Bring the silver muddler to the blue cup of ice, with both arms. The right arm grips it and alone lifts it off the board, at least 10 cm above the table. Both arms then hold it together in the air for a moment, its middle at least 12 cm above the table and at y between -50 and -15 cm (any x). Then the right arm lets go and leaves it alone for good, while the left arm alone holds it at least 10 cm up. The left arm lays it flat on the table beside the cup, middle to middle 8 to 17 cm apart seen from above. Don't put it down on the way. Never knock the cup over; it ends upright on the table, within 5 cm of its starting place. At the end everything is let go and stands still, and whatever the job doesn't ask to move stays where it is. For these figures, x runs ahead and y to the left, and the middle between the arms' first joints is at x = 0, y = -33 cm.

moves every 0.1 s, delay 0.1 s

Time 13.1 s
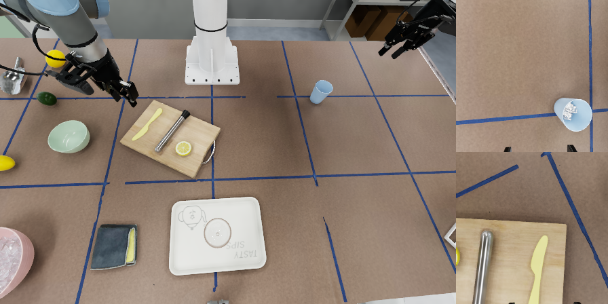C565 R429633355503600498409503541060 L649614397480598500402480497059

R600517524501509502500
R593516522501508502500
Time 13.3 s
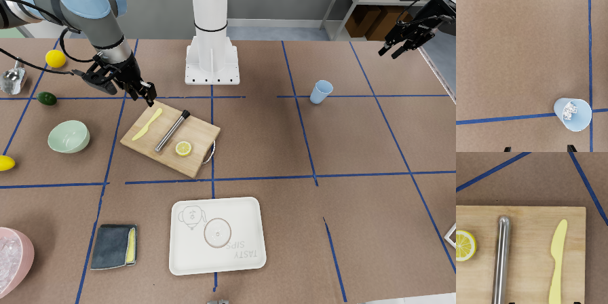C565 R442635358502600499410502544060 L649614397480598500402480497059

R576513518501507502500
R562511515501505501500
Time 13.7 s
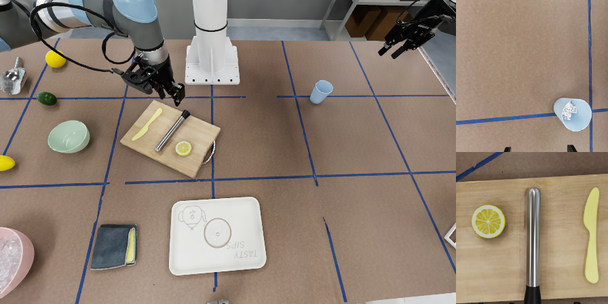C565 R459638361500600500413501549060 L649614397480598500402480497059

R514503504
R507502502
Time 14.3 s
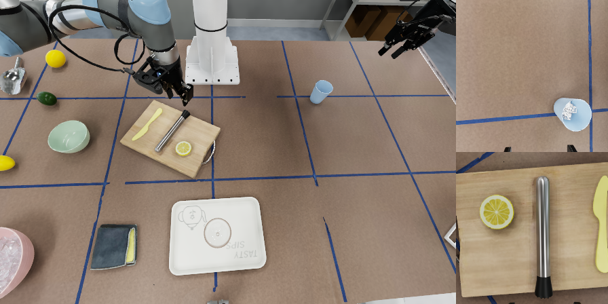C565 R463639362500600500414500551060 L649614397480598500402480497059

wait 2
R496510496
R493520492
R488537487500499500500
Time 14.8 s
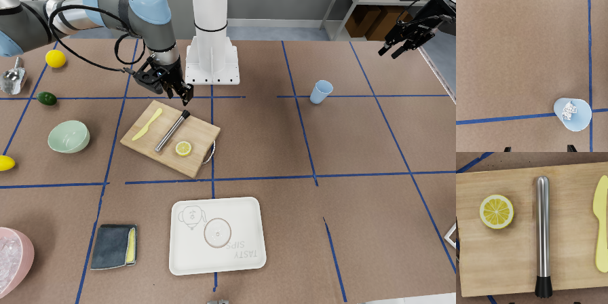C565 R463640362500600500414500550060 L649614397480598500402480497059

R485551484
R485561484500498500500
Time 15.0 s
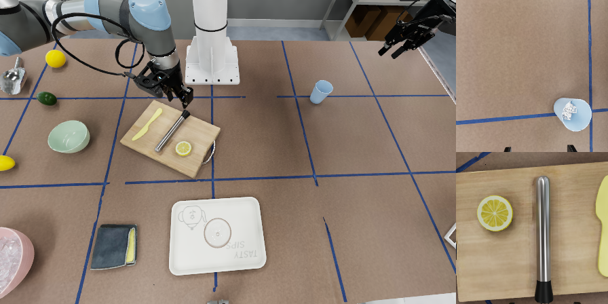C565 R462644361500600500413500550060 L649614397480598500402480497059

R486567486
R489564489
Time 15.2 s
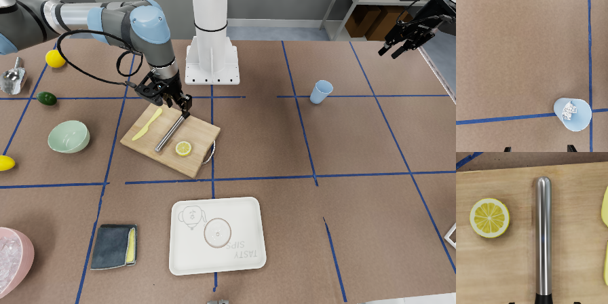C565 R460652359500600500413500550060 L649614397480598500402480497059

R492560493
R495548496
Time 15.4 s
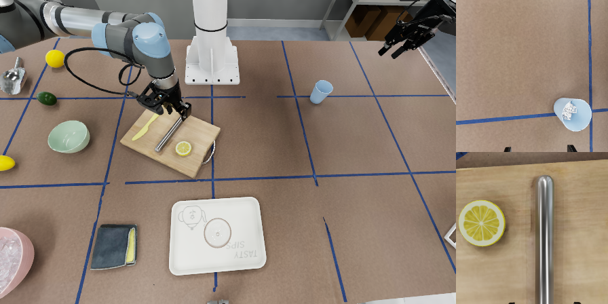C565 R459659357500600500413500549060 L649614397480598500402480497059

R497538498
R498525499
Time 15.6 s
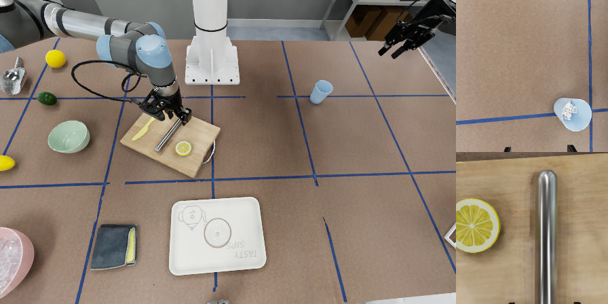C565 R458665357500600500413500549060 L649614397480598500402480497059

R498515500
R498508500
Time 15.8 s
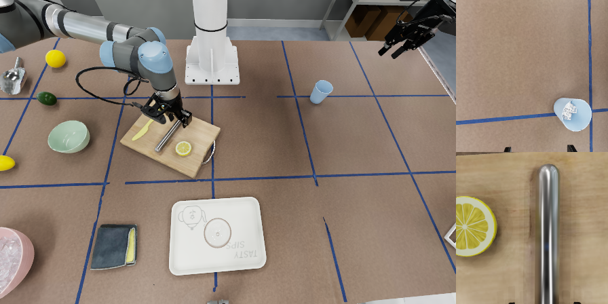C565 R458668357500600500413500549060 L649614397480598500402480497059

R498505500
R499502500500500500460
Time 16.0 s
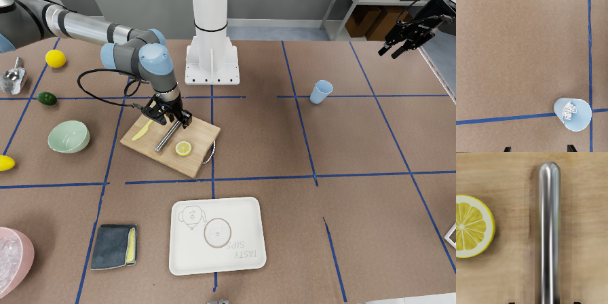C565 R458668357500600500413500549060 L649614397480598500402480497059

R499501500500500500460
R499501500500500500460
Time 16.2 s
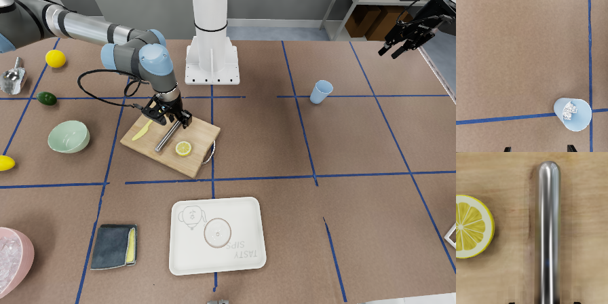C565 R458669357500600500413500549060 L649614397480598500402480497059

hold
R499501500500500500460
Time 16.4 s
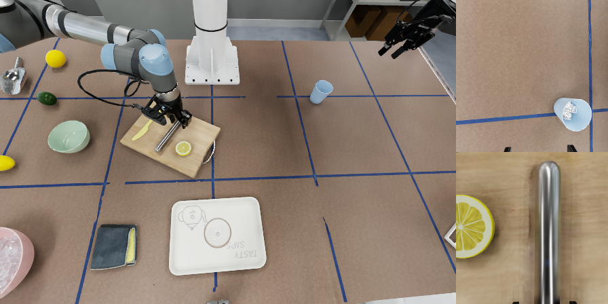C565 R458669357500600500413500549038 L649614397480598500402480497059

R499501500500500500463
R499501500500500500476
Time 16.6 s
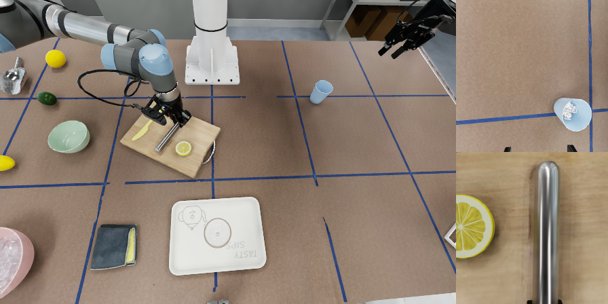C565 R458669357500600500413500549025 L649614397480598500402480497059

R499501500500500500476
R499490500500500500476 L490500496500500501500
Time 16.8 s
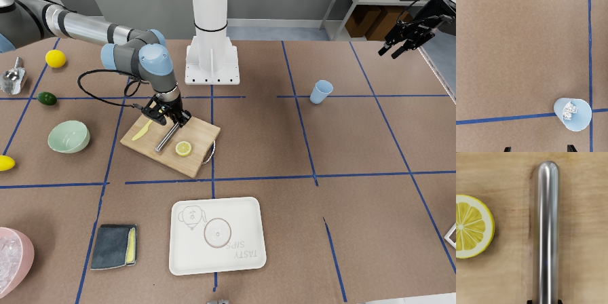C565 R458669357500600500413500549025 L649614397480598500402480497059

R500480500 L479499493
R502460501499496496490 L458499485500500503500
R504443501498493492490 L441498479499500504500
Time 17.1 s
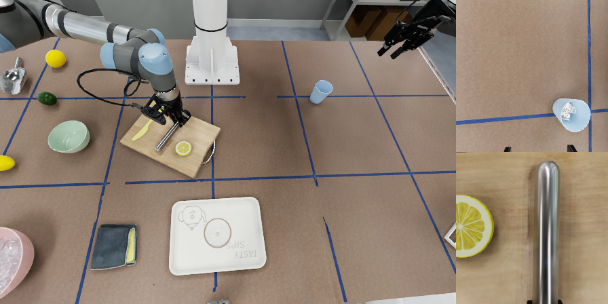C565 R458666357500600500413500549025 L646614396479598500402479497059

R511425503496486485490 L421497472499500506500
R516412506495481479490 L408496468499500507500
